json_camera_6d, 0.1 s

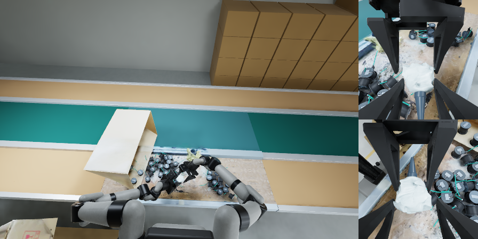R 19 363 1070, -62 74 27, -52 -64 57, 61. L -8 377 1054, 75 -1 66, 52 64 -57, 43. Camera 1165, 2 -68 -74
{"right": {"position": [0.019, 0.363, 1.070], "rotation": [-0.589, -0.214, -0.779, -0.517, -0.642, 0.567], "gripper": 0.061}, "left": {"position": [-0.008, 0.377, 1.054], "rotation": [0.418, -0.770, -0.482, 0.516, 0.637, -0.572], "gripper": 0.043}}

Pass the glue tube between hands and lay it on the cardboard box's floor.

{"right": {"position": [0.020, 0.363, 1.071], "rotation": [-0.589, -0.214, -0.779, -0.516, -0.642, 0.567], "gripper": 0.060}, "left": {"position": [-0.031, 0.370, 1.039], "rotation": [0.421, -0.770, -0.479, 0.527, 0.637, -0.562], "gripper": 0.037}}
